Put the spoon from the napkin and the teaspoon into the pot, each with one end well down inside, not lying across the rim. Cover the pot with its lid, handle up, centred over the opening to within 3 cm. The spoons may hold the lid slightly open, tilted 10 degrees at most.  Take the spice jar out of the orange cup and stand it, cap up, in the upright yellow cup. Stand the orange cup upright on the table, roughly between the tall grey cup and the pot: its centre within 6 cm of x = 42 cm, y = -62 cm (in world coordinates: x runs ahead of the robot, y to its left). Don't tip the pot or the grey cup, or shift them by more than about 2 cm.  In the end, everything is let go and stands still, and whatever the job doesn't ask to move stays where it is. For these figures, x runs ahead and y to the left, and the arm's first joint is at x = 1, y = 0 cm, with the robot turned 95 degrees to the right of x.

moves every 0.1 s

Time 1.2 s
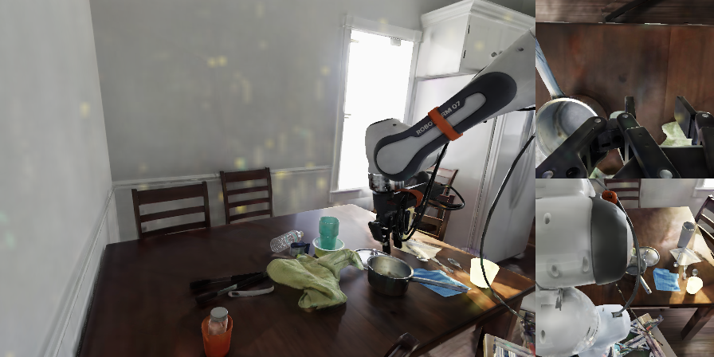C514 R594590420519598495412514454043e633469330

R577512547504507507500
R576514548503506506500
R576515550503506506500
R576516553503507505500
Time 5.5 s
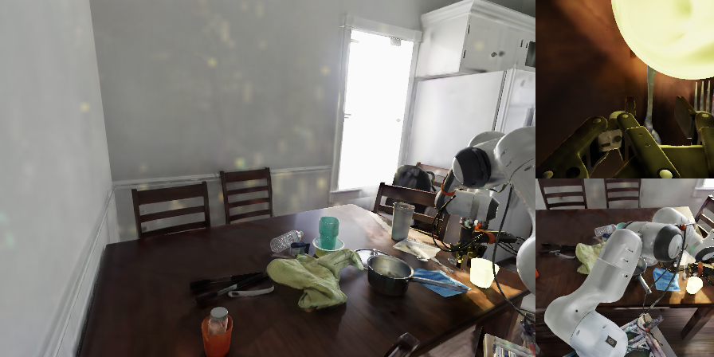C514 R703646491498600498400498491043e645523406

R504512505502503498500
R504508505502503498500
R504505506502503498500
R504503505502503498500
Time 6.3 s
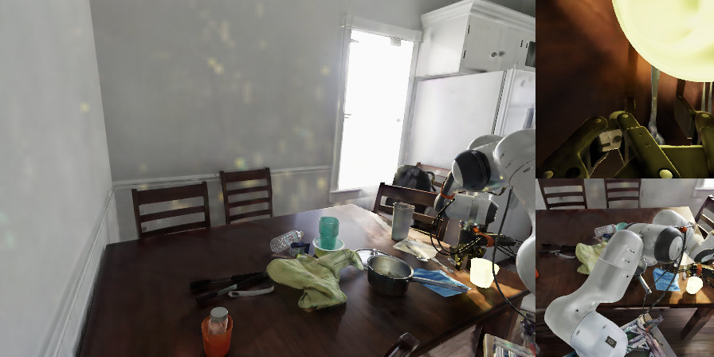C514 R703649492499600499400499493043e645524407

R502502501
hold
hold
hold
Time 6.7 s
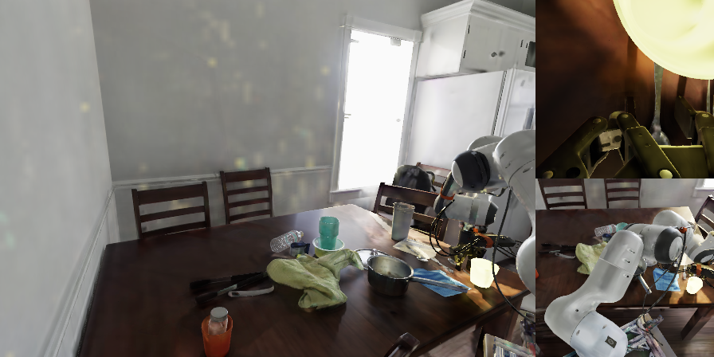C514 R704649493500600500400500494043e646525407

R500499498
R499499498
R499499498
R499499498
R499499498
R499499498
R499499498499499500460
R499499498499499500460
R499499498499499500460
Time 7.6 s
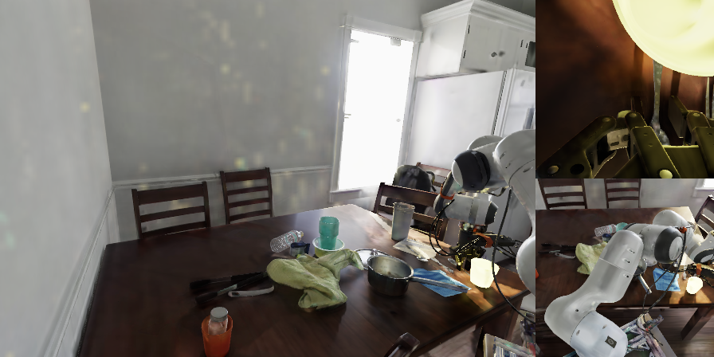C514 R704649493500600501400500494029e646525407

R500500497499499500469
R500500497499499500474
R500500497499500500474
R500497496504500501474
R500494496508500501490
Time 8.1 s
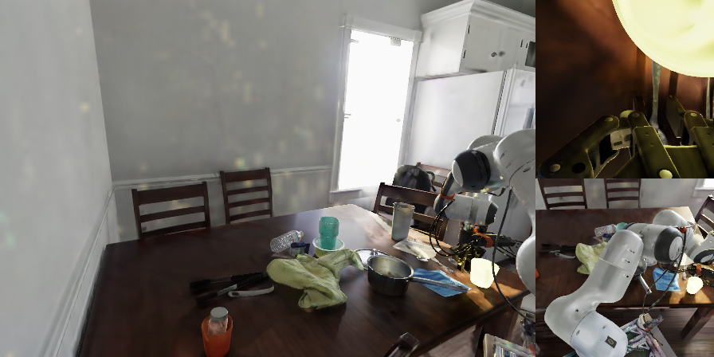C514 R704649493501600501400501495027e646524407

R499490497512499501490
R498488497515499502490
R497486504515499502490
R497486510514499503490
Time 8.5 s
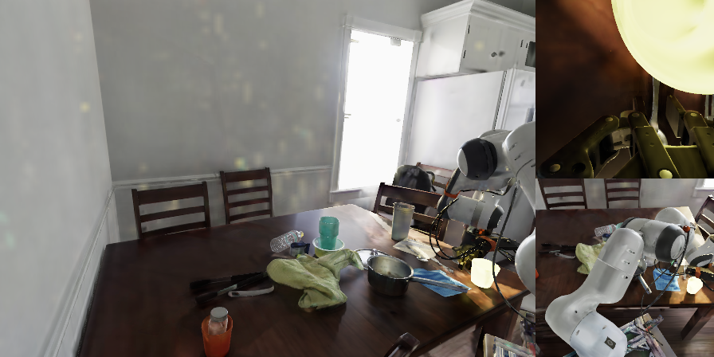C514 R704647493501599513400502495027e646518404

R497488522510499502490
R497489533507499502490
R497473537504499501490
R498458539503498501490
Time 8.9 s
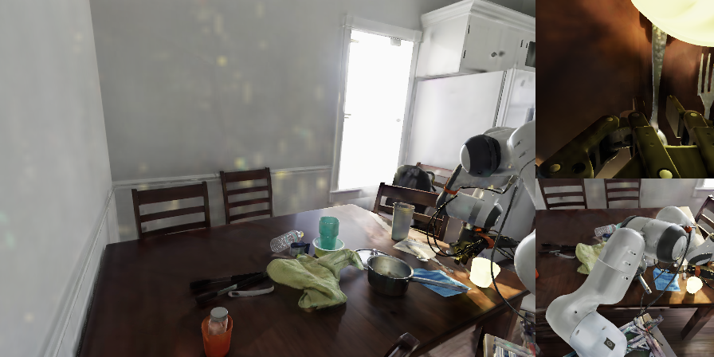C514 R702643499500598519400501493027e647516403

R490442529497495500490
R483429517491491499490
R468424503486485496490
R456424493483480494490
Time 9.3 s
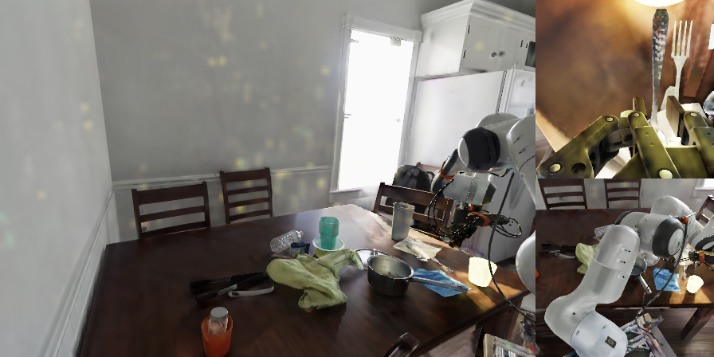C514 R696625503500599510402502481027e643511401

R442438481482474491490
R433451472483470489490
R426470460484466488490
R423484451486463487490
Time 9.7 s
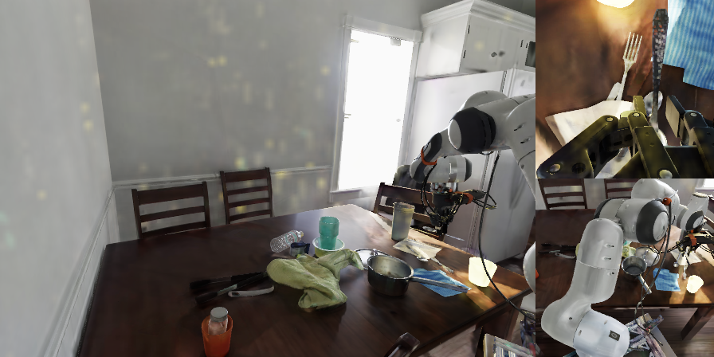C514 R676612497512599495413508451027e631500396

R422492445487461487490
R423494443488459487490
R424493444489459488490
R425492446490459488490
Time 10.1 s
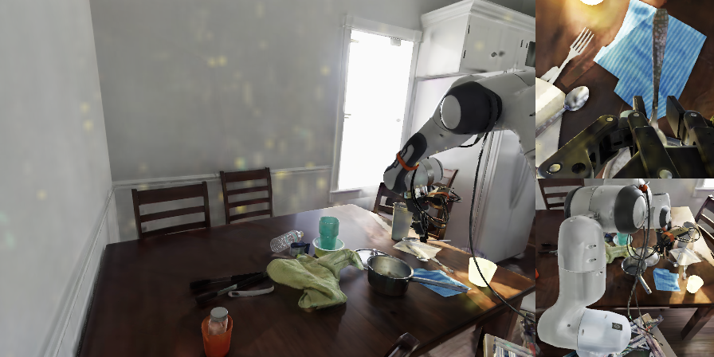C514 R650613481531594489442509419027e618490385

R426491448490459489490
R427491450491459489490
R432491456491462490490
R438491461492466491490
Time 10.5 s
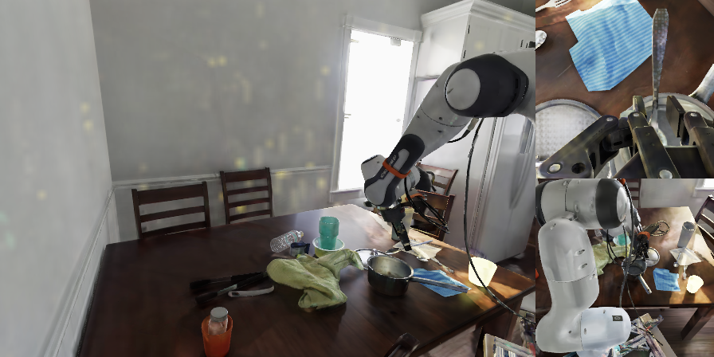C514 R626613465548588495482504402027e610483374

R455491472494475494490
R471490480495482495490
R489489491497490497490
R500489498498496499490
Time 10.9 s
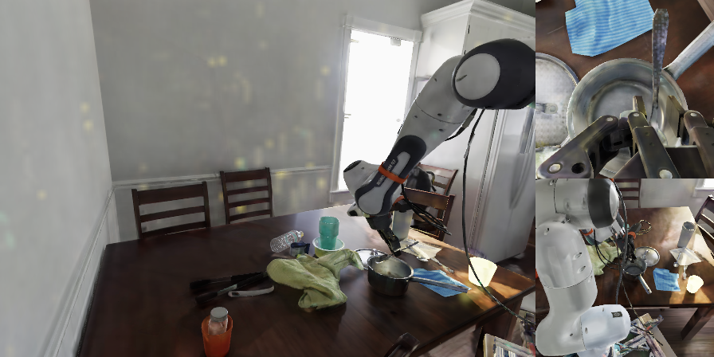C514 R615613458552585502502501400027e608481369

R506489502
R506489504
R506489505
R506490505
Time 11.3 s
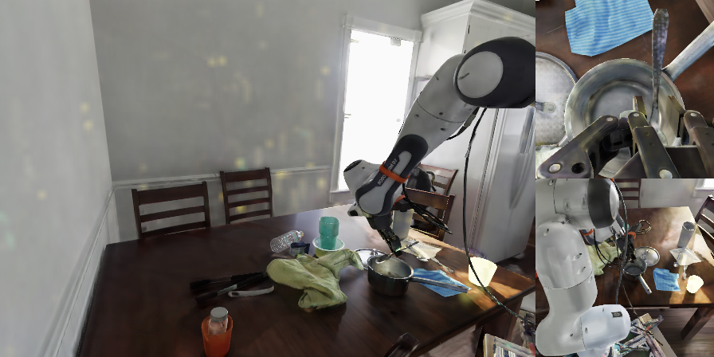C514 R615612458552585502503500400027e608480368

R505491505
R503493504
R500496504
R498499503
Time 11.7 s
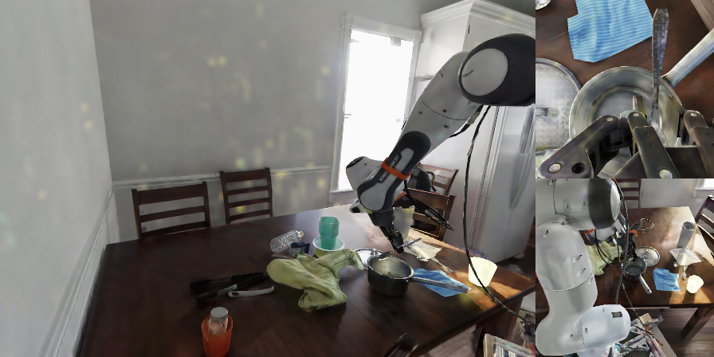C514 R617610458552585502503500400027e609480367

R498501502
R498503501
R498503500
R498503500
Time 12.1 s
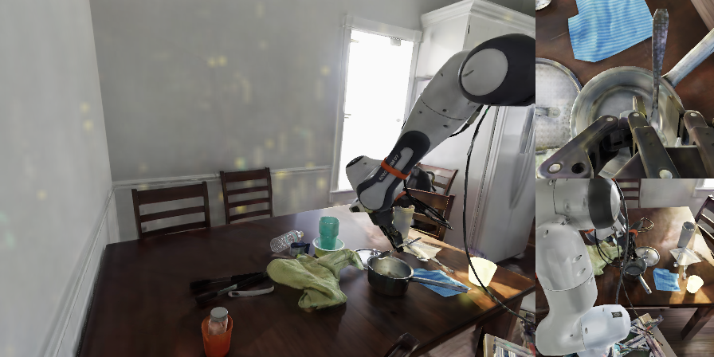C514 R617610459552585501503500400027e609480367

R499503501
R499503501
R499503501
R499502501
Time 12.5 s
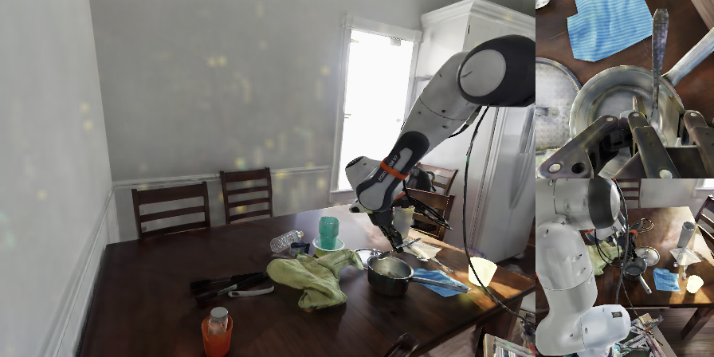C514 R617610459552585501502500400027e609480368

hold
hold
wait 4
R501511500
R503523501
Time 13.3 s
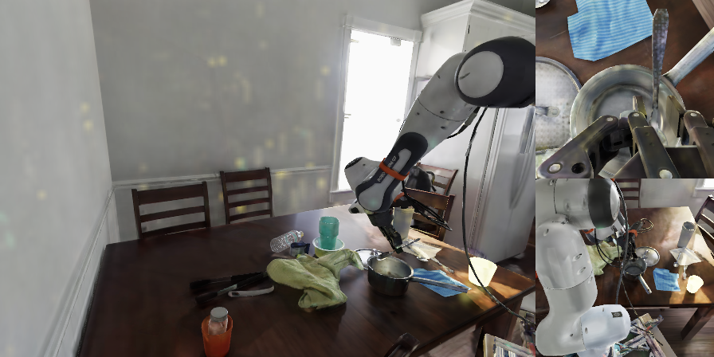C514 R617611459552585501503499400027e608481369

R503537502
R503548504
R503553504
R503553505
